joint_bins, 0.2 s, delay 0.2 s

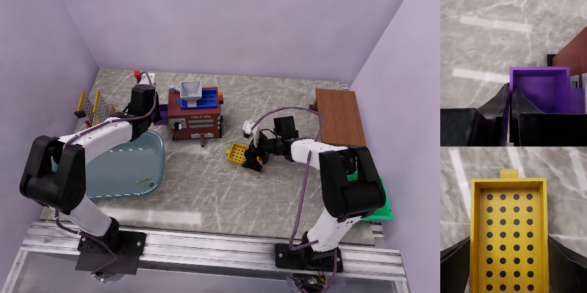R joints 14 102 50 -5 -45 -44, 330 -109 34, 19 78 -59, 96 -26 -3, 74. L joints -14 96 58 1 -20 -12, 444 245 117, 82 15 -55, 16 -99 -3, 3. Camera -104 -37 849, 49 3 -87, 7 -100 1

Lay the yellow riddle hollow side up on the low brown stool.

120 121 135 116 129 130 99 128 129 130 127 128 128 0
